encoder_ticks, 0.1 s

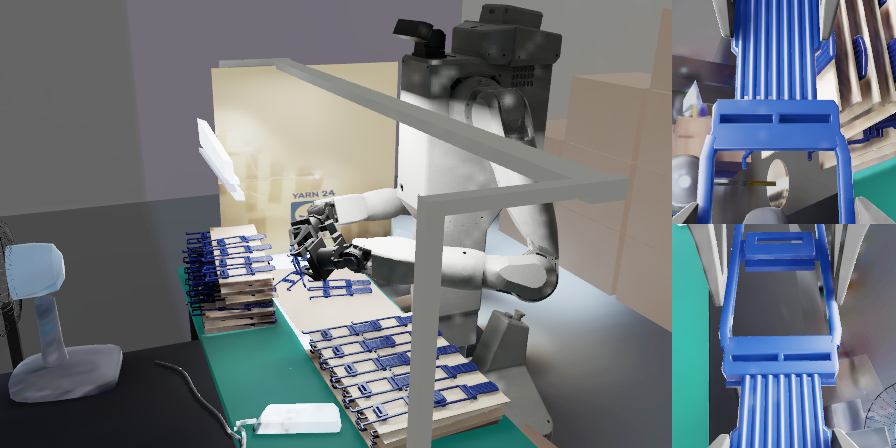R joints 16 -18 11 113 50 27 27, 472 -52 239, 61 77 -18, 40 -10 91, 38. L joints -3 35 -27 -113 -44 -16 26, 489 36 240, 53 -79 -32, -40 10 -91, 56. Camera 950 1645 960, -31 -89 -34, -94 33 0
2230,1846,2169,3336,2617,2352,2356,38,2018,2448,1741,768,1544,1871,2339,56

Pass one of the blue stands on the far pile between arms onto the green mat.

2228,1845,2169,3334,2618,2360,2352,62,2018,2448,1741,766,1544,1872,2341,30
